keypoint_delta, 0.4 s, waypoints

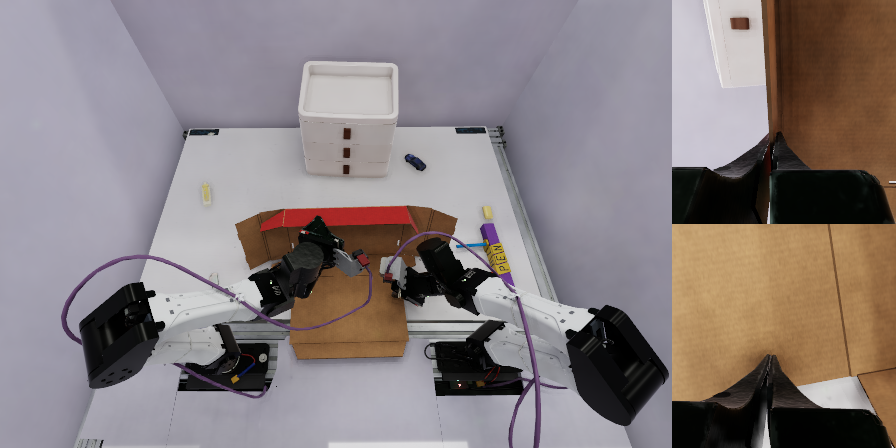R 141 831 270, -71 70 14, 19 0 98, 0. L -47 665 398, 39 22 90, 1 97 -24, 3. Camera 853, -1 86 51, 100 2 0

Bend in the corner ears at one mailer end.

R503503499505505500505506500 L504530464504466508505474500
